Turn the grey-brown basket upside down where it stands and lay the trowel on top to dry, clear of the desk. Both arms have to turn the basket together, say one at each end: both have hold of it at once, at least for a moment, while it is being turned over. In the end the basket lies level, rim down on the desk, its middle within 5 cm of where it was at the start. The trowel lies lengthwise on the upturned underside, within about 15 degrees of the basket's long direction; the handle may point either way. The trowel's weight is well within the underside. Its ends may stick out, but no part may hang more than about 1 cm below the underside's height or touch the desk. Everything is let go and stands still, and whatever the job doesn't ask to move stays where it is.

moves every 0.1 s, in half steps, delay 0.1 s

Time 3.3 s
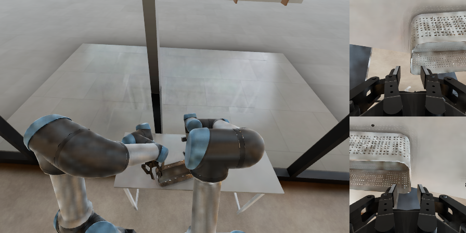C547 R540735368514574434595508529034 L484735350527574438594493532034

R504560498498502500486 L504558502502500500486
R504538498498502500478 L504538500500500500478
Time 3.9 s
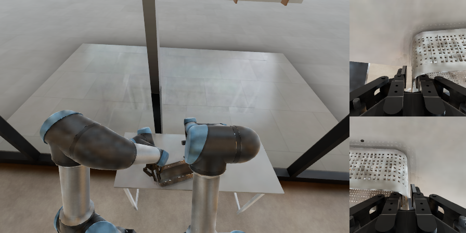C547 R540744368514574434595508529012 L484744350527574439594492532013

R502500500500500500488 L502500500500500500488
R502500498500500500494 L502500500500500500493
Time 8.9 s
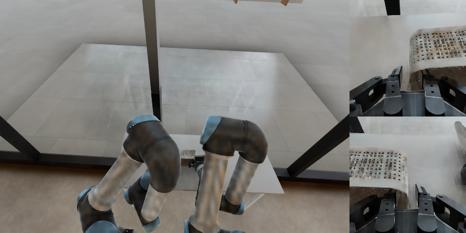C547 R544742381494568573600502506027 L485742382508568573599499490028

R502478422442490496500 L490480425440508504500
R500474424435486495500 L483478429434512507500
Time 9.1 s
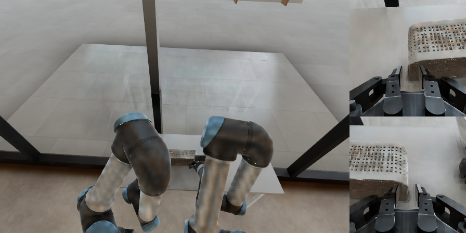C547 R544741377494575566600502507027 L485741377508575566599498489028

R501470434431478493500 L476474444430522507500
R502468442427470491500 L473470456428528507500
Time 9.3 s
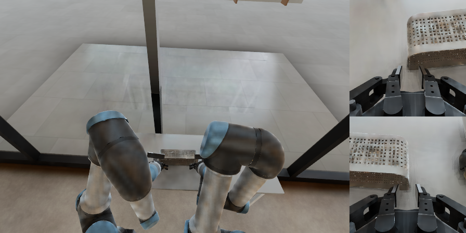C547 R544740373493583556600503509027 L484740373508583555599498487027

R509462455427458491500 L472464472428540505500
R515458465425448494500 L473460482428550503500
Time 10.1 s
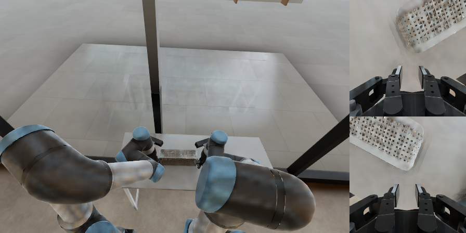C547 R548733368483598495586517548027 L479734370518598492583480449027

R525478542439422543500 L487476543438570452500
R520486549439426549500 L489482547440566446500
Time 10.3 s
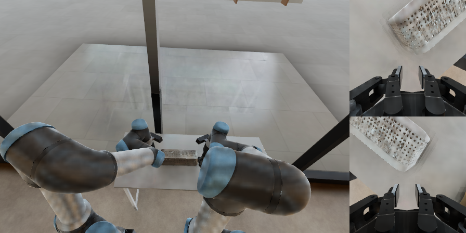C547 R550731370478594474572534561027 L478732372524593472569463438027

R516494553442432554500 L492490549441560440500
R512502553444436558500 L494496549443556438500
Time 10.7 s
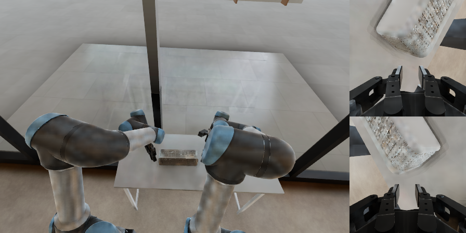C547 R552730376471581449547559566027 L477731377532578446544437436027

R497520544454460560500 L503516542451534439500
R493524541456466555500 L505522538456528443500
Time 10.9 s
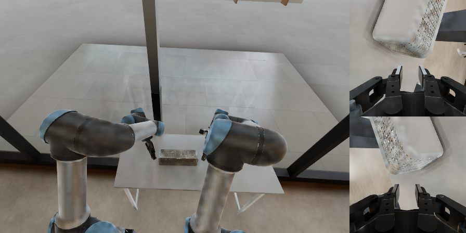C547 R553731379467570437531571563027 L477732380536566434529425440027

R488528533463474547500 L507526534462520453500
R486532529469480540500 L508530527469514460500
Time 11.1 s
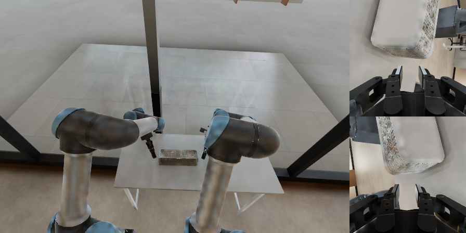C547 R552733381465560428518579558027 L477733382539555426516417446027

R484532523478486530500 L512530523478508472500
R483532517486492521500 L513530519486506479500
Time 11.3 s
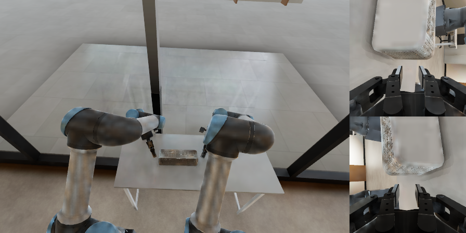C547 R552734383463552423508584553027 L478735384541546421507412452027

R485524511491496513500 L511524513491504489500
R488518507496498506500 L507516508495502492500
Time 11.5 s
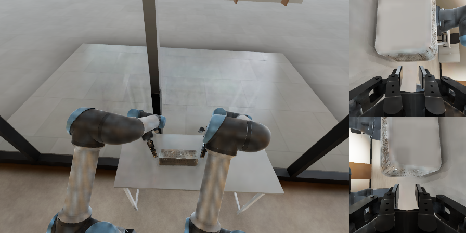C547 R551736384462547420503587550027 L478737385542541419502411455027

R492510503 L504508506
R494506502 L502504502
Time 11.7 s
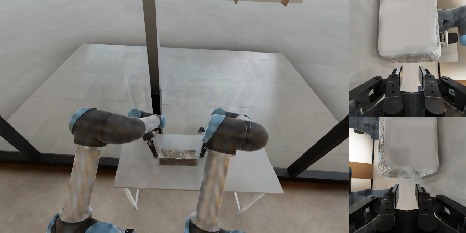C547 R551737385462546420502587549027 L479738385542540418500410456027

R496502500
R496502500
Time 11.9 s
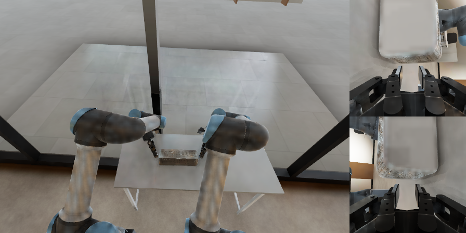C547 R550738385462546420501587549027 L479738386542539418499410456027

hold
hold
hold
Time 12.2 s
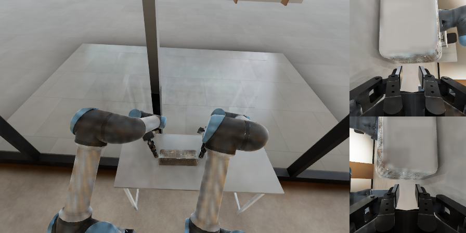C547 R550738385462546420501587549027 L479739386542539418499410457027

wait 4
R494500498 L504498500
R486500495498498502500 L510496499502500502500
R482500495 L514496499
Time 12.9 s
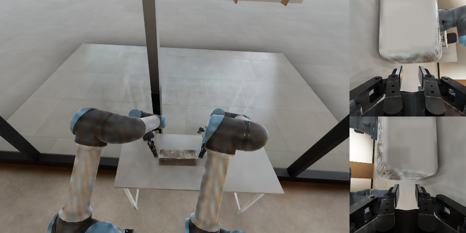C547 R550738385462546420501587549027 L479738386542539418499410457027

R480500495 L518496499
R482500495 L518496499
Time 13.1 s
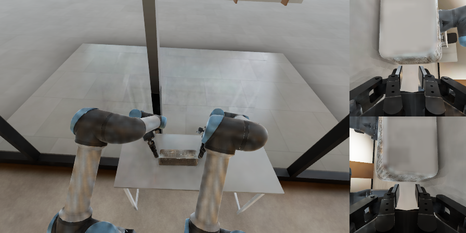C547 R549738385462545419500587549027 L480738386542539418499410456027

R484500497 L516496499
R488498497 L514496499
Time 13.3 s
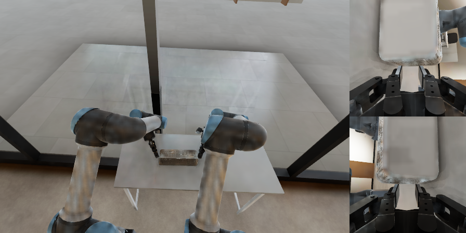C547 R547738385462545419500587549027 L481738386542540418500410456027

R490498499 L512496499
R492500499 L510496499
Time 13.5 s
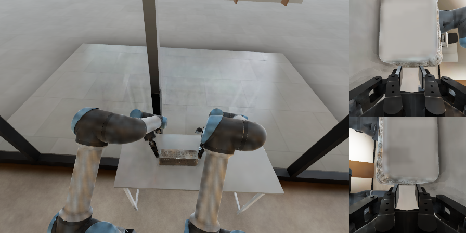C547 R547738385462545419500587549027 L481738386542540418500410456027

R492500499 L510496499
R492496499 L508494499
R492492499 L508490499
R492482499 L508480499
R492472499 L508468499
R491458493516500499500 L508456493516500499500
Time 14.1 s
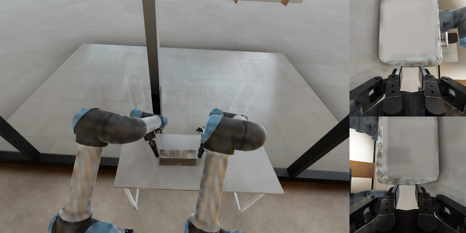C547 R547738385462545419500587548027 L481738385542540418500410456028

R491446489532500500500 L505446488532500498500
R491448485548500498500 L505450484548500498500
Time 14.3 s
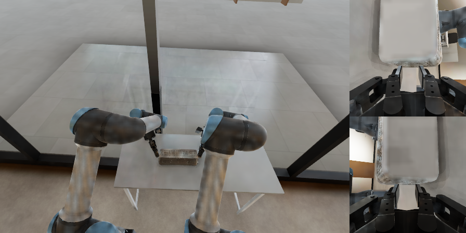C547 R547736385462546420500587550027 L481736385542541419500411455028

R491454481558500500500 L505456480558500498500
R490462479562500499500 L504464478564498499500
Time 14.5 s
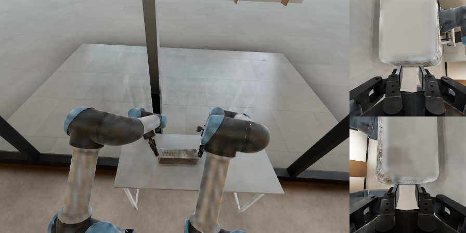C547 R547733384463553424500582557027 L481733384542548423500415447028

R490470479566500501500 L504472476566498499500
R490478477566500501500 L502478476568498499500
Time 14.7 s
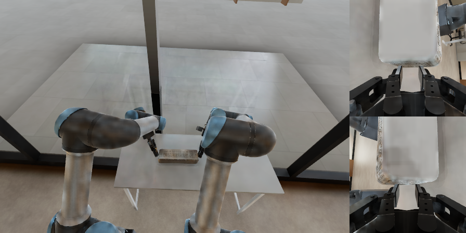C547 R547731383463563431500574567027 L481731383542557430500423437028

R490484477568500501500 L502484476568498497500
R490490477568500501500 L502490476568500497500
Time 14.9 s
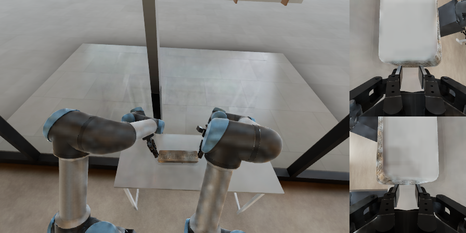C547 R546730381464572441500564577027 L480730382542567439500432427028

R490494477568500501500 L502494476568500497500
R492498477566500501500 L502496474568500499500
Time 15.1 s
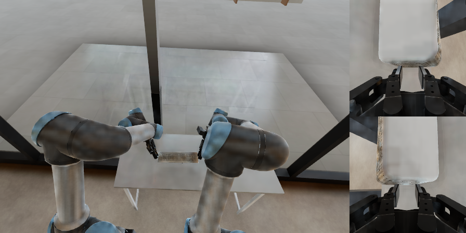C547 R546729380464579451500552585027 L480730380542575449500443418028

R492500475566500501500 L502498474568500499500
R492502475566500501500 L502502474568500499500
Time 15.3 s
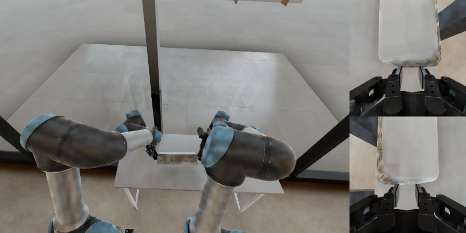C547 R546730379464587466500537593027 L480730379542582462500458409028

R492506475568500501500 L502506474568500499500
R492510475568500501500 L502510474568500497500
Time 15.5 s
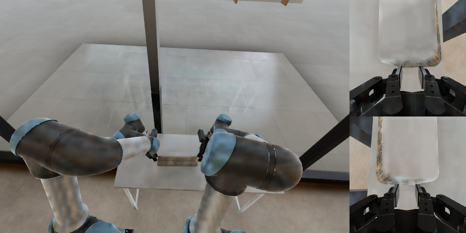C547 R546730378464590475499527596027 L480730377542586471500468405028

R492516475568500503500 L500514474568498497500
R492520475566498503500 L500516474568498497500
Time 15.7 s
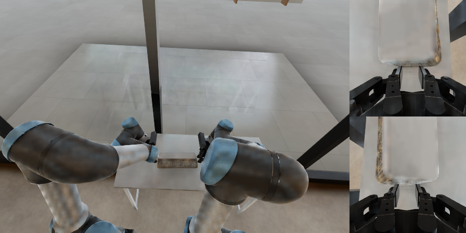C547 R545731376464592488499513599027 L480731376542589483500482402028

R492522475564498503500 L500518476566498497500
R492516479552498502500 L501512480554500498500
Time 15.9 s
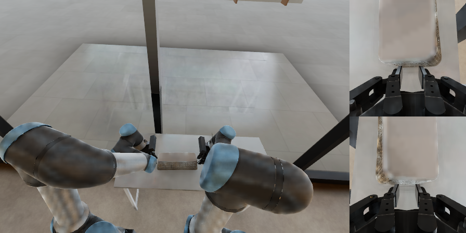C547 R545732375463593501499499600027 L479733375542590496501495400028

R493516480546500501500 L501512482546500499500
R493516482540500501500 L503514484540500499500
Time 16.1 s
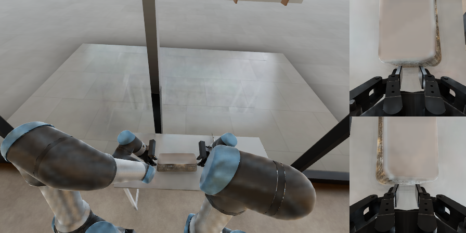C547 R545734374463592512499487599027 L479734373543590508501508400028

R493518484536500501500 L503516484536500499500
R495518486532500502500 L503516486534500499500
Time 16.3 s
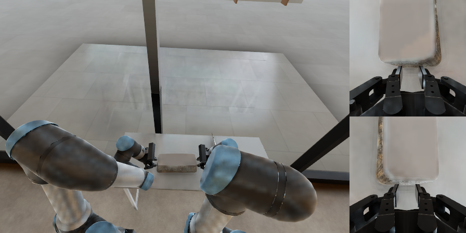C547 R545735373463591520498478598027 L479735373542589515501516401028

R495518486528500502500 L503516486530500500500
R495518486526500502500 L501516488528500498500
